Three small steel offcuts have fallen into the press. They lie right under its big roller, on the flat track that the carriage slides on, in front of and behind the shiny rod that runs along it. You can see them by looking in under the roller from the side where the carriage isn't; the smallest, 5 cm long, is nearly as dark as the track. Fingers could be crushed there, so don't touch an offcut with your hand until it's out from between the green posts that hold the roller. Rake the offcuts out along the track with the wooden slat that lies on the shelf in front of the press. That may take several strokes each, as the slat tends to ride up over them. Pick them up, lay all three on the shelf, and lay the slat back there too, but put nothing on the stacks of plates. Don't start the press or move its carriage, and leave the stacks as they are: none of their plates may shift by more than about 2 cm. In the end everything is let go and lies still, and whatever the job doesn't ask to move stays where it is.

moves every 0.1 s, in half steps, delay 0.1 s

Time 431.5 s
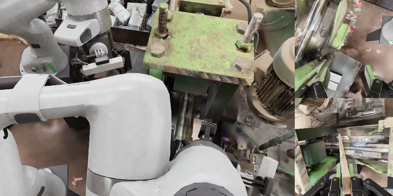C561 R533638294521586546475550417016e399581268 L478649339510594468405500469074e384579442

R501490458492504499490
R503490460492504499490
R503490462492504499490
R503490462492504499490
R504490464492504499490
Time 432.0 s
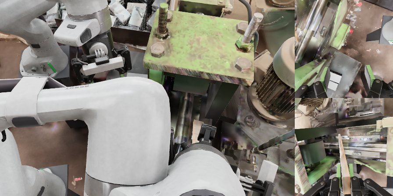C561 R532638292521587545475549417016e398581268 L478649339510594468405500469074e384579442

R506490475494502499490
R510492490
R510496500
R510498504
R510498504
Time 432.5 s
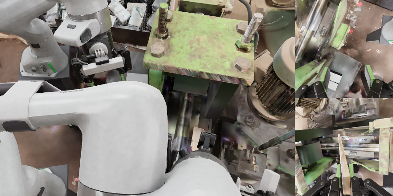C561 R532636289522588543474548416016e398582268 L478649339510594468405500469074e384579442

R510498504
R510500504
R510500504
R510500504
R510500502
R508500501
R506502501
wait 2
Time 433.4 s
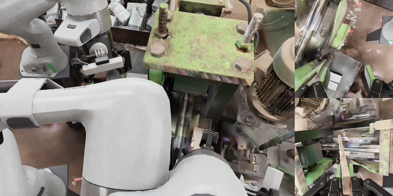C561 R533636289522588542475547415016e398581268 L478649339510594468405500469074e384579442

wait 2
R492512488509502497490
R484522475515502495490
R471532456519504493490
R459538444522504490490
R461528457516502491490
R456522462516502489490
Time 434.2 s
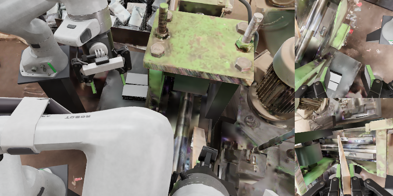C561 R531641281523584548473553420018e397582267 L478649339510594468405500469074e384579442

R457516468516500489490
R456514472516500489490
R459512479514500490490
R462508483512498490490
R468504488512498492490
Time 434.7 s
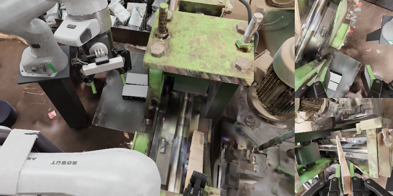C561 R528645274527581552473558423018e393583264 L478649339510594468405500469074e384579442

R469502491512498492490
R471502493509498493490
R471502493509496493490
R471502491510496492490
R471502491509496493490
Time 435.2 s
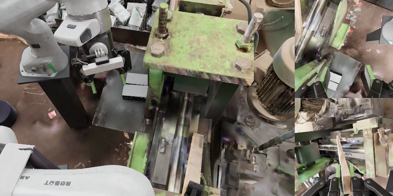C561 R527646271528579554473560425018e392584263 L478649339510594468405500469074e384579442

R472500495509498493490
R473498501507498493490
R475494506507496495490
R476494508507496495490
R476494508507496495490
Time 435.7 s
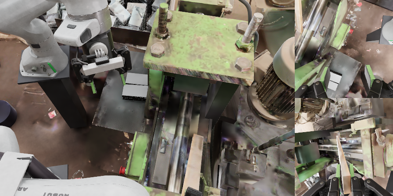C561 R526647270528579555473561426018e391584263 L478649339510594468405500469074e384579442

R476494508507496495490
R478494508507496495490
R480494511505498495490
R486494512
R492496511
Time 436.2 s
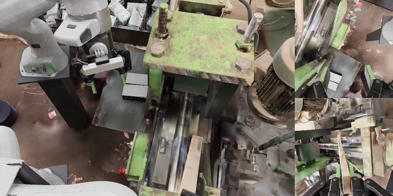C561 R523647270529577557476564427016e389585262 L478649339510594468405500469074e384579442

R499498508
R504500503
R508500501
R508502501
R508502501
R508502499
R508502499
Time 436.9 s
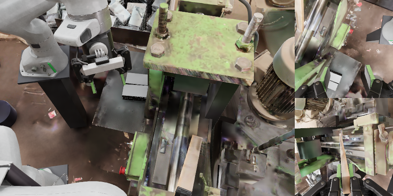C561 R522646271530576558477565427015e387586261 L478649339510594468405500469074e384579442

R506502499
R506504499
R507504497
R507504497
R507504497
R507504483499502506490
R507504471501502508490
R502504454501502508490
R494504438499500508490
R489502425
R483498420
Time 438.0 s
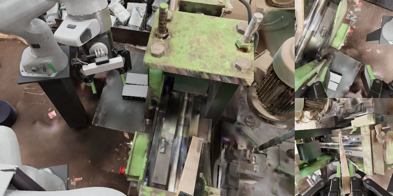C561 R523647267529576558473564428016e388585261 L478649339510594468405500469074e384579442

R479496423
R478496429
R478496439496494501490
R481498448496494501490
R483500460507494497490
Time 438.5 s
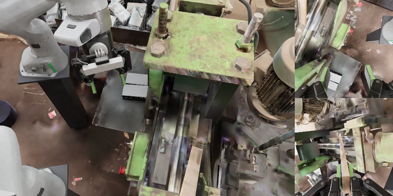C561 R521646259529576558472565429015e390585261 L478649339510594468405500469074e384579442

R485500467515494495490
R510484490521490496490
R529470511523486496490
R541462523518484499490
R543466536519484497490
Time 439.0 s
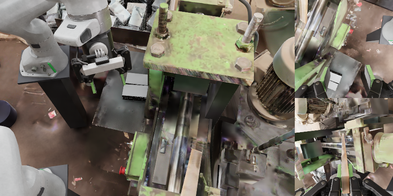C561 R523647257529571565474571434013e393585259 L478649339510594468405500469074e384579442

R538468541521484494490
R528470539522486492490
R517470531522488490490
R510466526522490490490
R506462523522490490490
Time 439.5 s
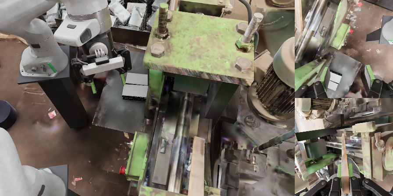C561 R529649264525567570477574437013e402583260 L478649339510594468405500469074e384579442

R506460523522490490490
R506462523520490489490
R508462522520490489490
R507462519518492491490
R504462515516492491490
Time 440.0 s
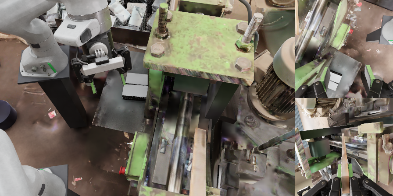C561 R530649267525563573480578440013e404583259 L478649339510594468405500469074e384579442

R501462508514494492490
R501460506514494492490
R499458506514494492490
R499458506514494492490
R499464504512494492490
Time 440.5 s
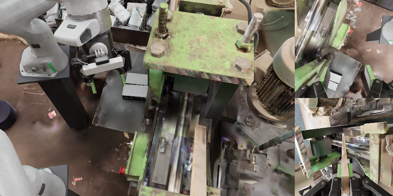C561 R531647268525561576482579442013e404583259 L478649339510594468405500469074e384579442

R500476502507496495490
R500488502
R497496504
R497500504
hold
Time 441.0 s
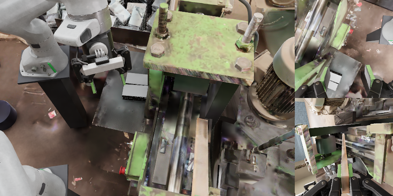C561 R531644268524558578484581444013e405583258 L478649339510594468405500469074e384579442

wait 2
R498524522504502499490
R499546542509502497490
R500564559511502496490
R506572572511504494490
R507570578511504494490
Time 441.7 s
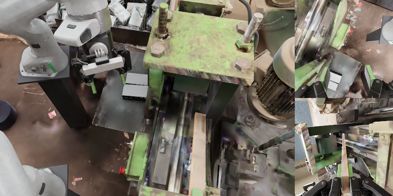C561 R531651274524554581485584448013e405583258 L478649339510594468405500469074e384579442

R508560572511504494490
R510552573509504495490
R513548575509504495490
R514538561507504495490
R514540561505504495490
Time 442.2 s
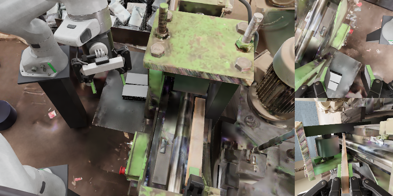C561 R532660289526546585487589455013e407583258 L478649339510594468405500469074e384579442

R515540555505504497490
R514538547
R513540541502502498490
R513538533
R514536525
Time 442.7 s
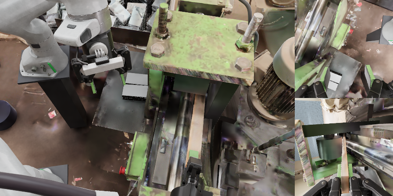C561 R534664300527541587489591460013e410583259 L478649339510594468405500469074e384579442

R513532518498504500490
R510528514
R508526512
R508524512
R508522512
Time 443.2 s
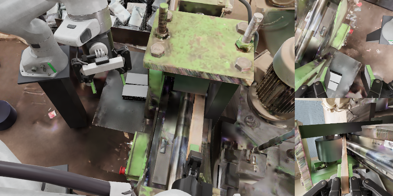C561 R535666304527541587489591461013e413583260 L478649339510594468405500469074e384579442

R508522512
R507522507
R506522503
R504520499
R505518497
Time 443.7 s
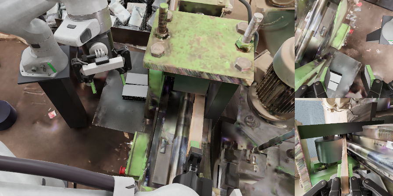C561 R536667306527540587489591461013e414582261 L478649339510594468405500469074e384579442

R505516495
R505516495
R503514496
R500510500
R500506500
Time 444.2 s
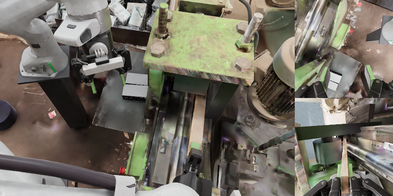C561 R536669305528542586488591460013e415582261 L478649339510594468405500469074e384579442

hold
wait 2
R502504502504500499490
R504508503507500497490
R503508509507500497490
R502506513
